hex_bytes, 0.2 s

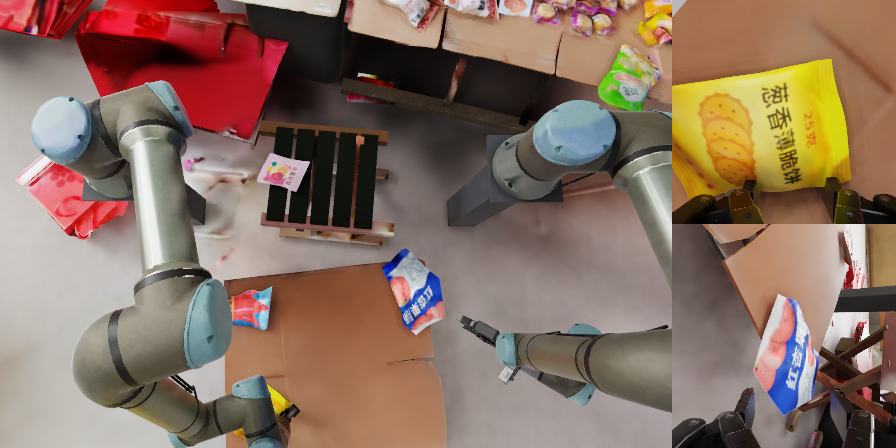R 366 1194 -53, -74 49 47, -41 -87 26, 64. L -142 1259 -315, 0 100 0, 70 0 71, 52. Camera 1426, 1 98 18, 100 -1 0

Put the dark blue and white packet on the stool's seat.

80080080080080080045586C7DF8077FA801888668
